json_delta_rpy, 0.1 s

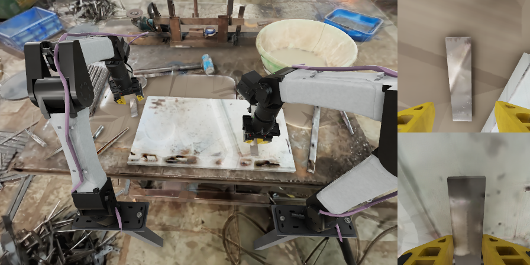R 226 -144 64, 3 2 -100, -4 -100 -2, 24. L 423 311 48, 8 3 -100, 30 -96 -1, 51. Camera -124 8 607, 57 4 -82, 3 -100 -3

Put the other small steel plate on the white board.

{"right": {"position": {"x": 0.0, "y": 0.1, "z": -1.4}, "rotation": {"roll": 0.0, "pitch": 0.3, "yaw": -0.1}, "grip": 0.00}, "left": {"position": {"x": -0.2, "y": 0.0, "z": -3.4}, "grip": 0.53}}
